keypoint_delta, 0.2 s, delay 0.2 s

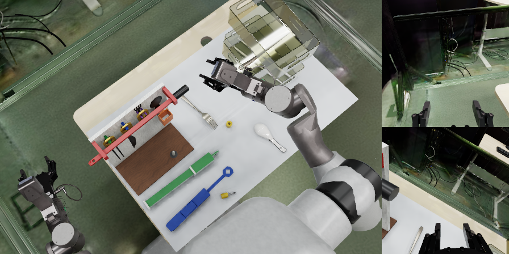R 48 949 475, -69 46 55, 43 -35 83, 37. L -463 1087 224, -51 27 81, 85 3 53, 70. Camera 1206, 0 95 31, 100 0 0

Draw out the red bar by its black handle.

R499505470501488516487469500
